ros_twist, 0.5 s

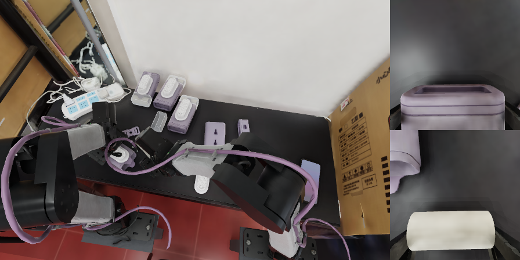R 218 179 23, 26 45 -85, 86 -50 0, 62. L 235 352 24, 19 38 -90, 90 -43 0, 72. Camera -12 6 717, 45 6 -89, 13 -99 0

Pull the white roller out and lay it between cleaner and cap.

right_twist: {linear: {x: -0.004, y: -0.006, z: -0.022}, angular: {x: -0.03, y: 0.03, z: 0.01}}
right_gripper: {position: 0.020}
left_twist: {linear: {x: -0.001, y: 0.001, z: -0.001}, angular: {x: 0.00, y: -0.01, z: 0.00}}
left_gripper: {position: 0.031}
